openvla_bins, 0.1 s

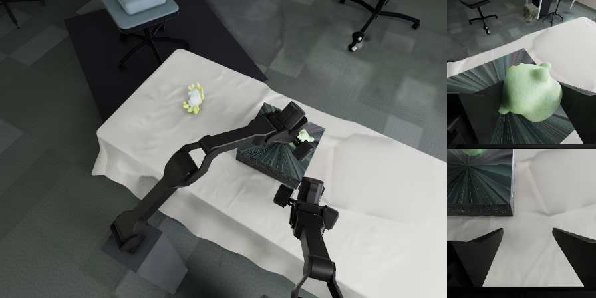R 267 170 944, 30 -6 95, 87 42 -25, 86. L 260 -42 1022, 60 4 80, 53 73 -44, 71. Camera 996, 0 -51 -86

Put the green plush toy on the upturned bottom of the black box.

128 128 128 128 128 128 255 128 128 129 128 129 128 194
